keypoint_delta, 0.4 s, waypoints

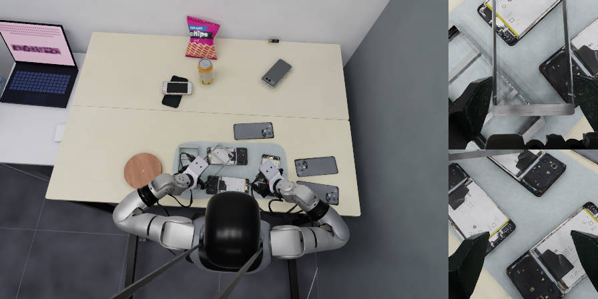R 141 943 239, -50 73 48, 73 5 68, 80. L -73 957 251, 39 82 42, 74 0 -68, 75. Camera 1009, 1 94 34, 100 -1 0

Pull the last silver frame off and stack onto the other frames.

R489505475523509546567510497 L495495481472500554463499496
